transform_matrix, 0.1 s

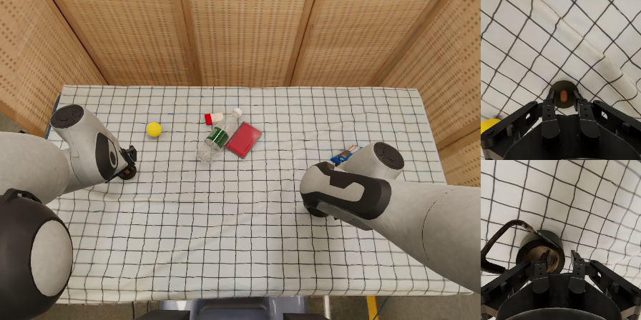R 420 -226 49, -6 20 -98, -30 93 21, 39. L 514 379 32, 0 0 -100, -64 77 0, 31. Camera 218 11 858, 38 -1 -92, 3 -100 2
right matrix: -0.952 -0.299 -0.064 0.420 -0.305 0.932 0.197 -0.226 0.001 0.207 -0.978 0.049; gripper: 0.039
left matrix: -0.767 -0.641 0.000 0.514 -0.641 0.767 0.003 0.379 -0.002 0.002 -1.000 0.032; gripper: 0.031

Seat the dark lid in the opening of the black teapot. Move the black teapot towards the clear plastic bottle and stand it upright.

right matrix: -0.952 -0.301 -0.062 0.419 -0.307 0.932 0.194 -0.225 -0.001 0.204 -0.979 0.049; gripper: 0.000
left matrix: -0.768 -0.640 0.000 0.515 -0.640 0.768 0.002 0.379 -0.002 0.002 -1.000 0.032; gripper: 0.000
